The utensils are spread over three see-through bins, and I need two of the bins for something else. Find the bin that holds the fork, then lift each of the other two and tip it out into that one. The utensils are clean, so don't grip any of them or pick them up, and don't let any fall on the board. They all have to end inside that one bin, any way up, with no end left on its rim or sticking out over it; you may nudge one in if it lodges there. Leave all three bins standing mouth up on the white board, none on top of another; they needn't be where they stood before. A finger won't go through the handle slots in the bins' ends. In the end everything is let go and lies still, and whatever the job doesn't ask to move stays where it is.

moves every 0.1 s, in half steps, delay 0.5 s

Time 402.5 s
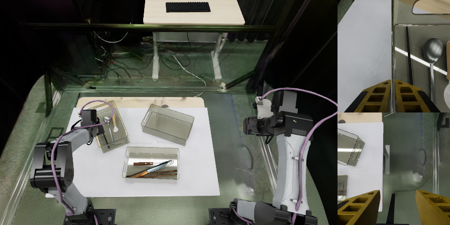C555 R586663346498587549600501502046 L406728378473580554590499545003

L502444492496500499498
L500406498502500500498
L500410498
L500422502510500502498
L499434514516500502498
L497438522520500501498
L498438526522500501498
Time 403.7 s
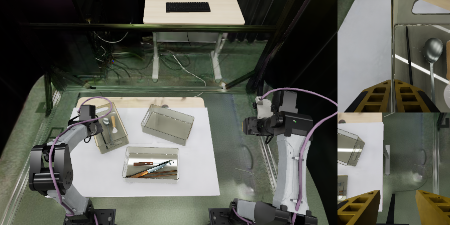C555 R586663346498587549600501502046 L406723375474585545589503545003

L501502506
L500506502
L500508500
L500508498
L501510496
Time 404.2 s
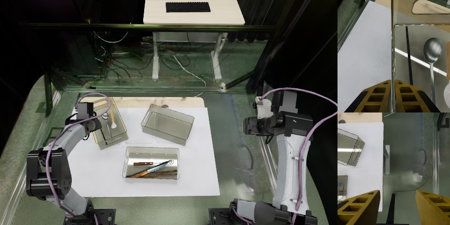C555 R586663346498587549600501502046 L406716378474581553590500545003

L501510494
L499510494
L499510494
L499508496
L501506496
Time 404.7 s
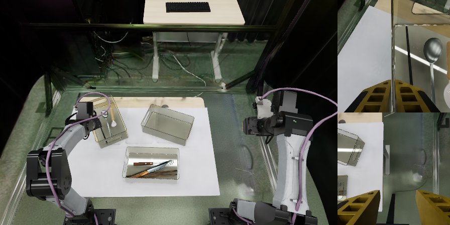C555 R586663346498587549600501502046 L406715379474580555590499544003

L500504498
hold
hold
hold
L511488507501508504498
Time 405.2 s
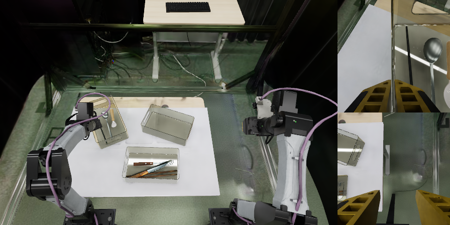C555 R586663346498587549600501502046 L406715378474580554590499544003

L520474513503518507498
L535446525508530510498
L549420536513540513498
L562392545521546515498
L569370549527550514498
L570368543529550517498
L571374533527550516498
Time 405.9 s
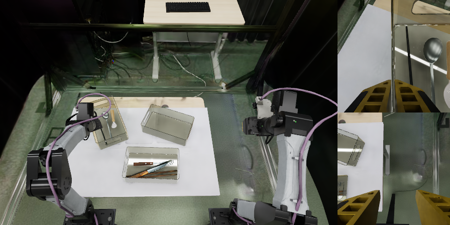C555 R586663346498587549600501502046 L407716378474580554591501541003

L571388522525550518498
L572396517525552518498
L573402511524552520498
L576402507526552520498
L577400505529552519498
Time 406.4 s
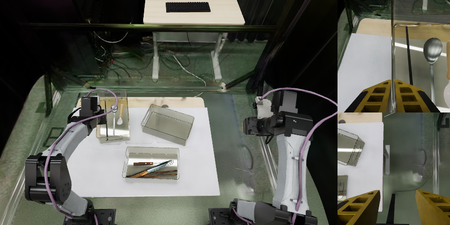C555 R586663346498587549600501502046 L418702385484573567599507515003

L577400503530552519498
L578402501531552517498
L578404499533552518498
L579406496535552516498
L580408492535552516498
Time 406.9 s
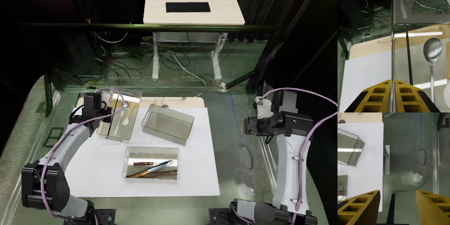C555 R586663346498587549600501502046 L430691385499566575597519485003

L580412490535552516498
L581420486535552516498
L580426481533552516498
L579430479536552514498
L580434475536552514498
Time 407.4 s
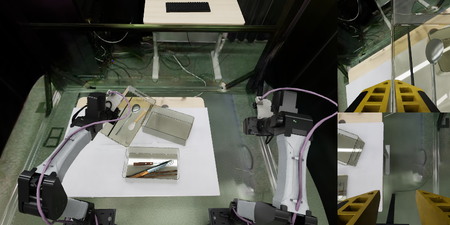C555 R586663346498587549600501502046 L443683383515560579585533459003

L580438473536552514498
L579446469536552514498
L579452467534552514498
L578456464534552514498
L578456464536552514498
